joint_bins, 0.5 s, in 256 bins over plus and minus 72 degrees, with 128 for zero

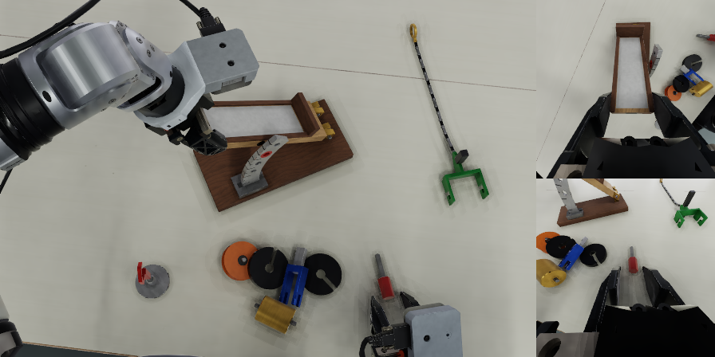R joints -32 -82 112 -35 46 -41 -51, 174 -146 22, 80 28 -53, 28 -96 -9, 30. L joints -99 54 -74 5 -73 70 -27, 319 72 128, 18 -31 -94, -87 -50 0, 52. Camera 59 -22 681, 35 4 -94, 12 -99 0

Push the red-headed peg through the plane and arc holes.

128 131 127 132 130 128 128 87 128 128 128 128 128 128 128 132
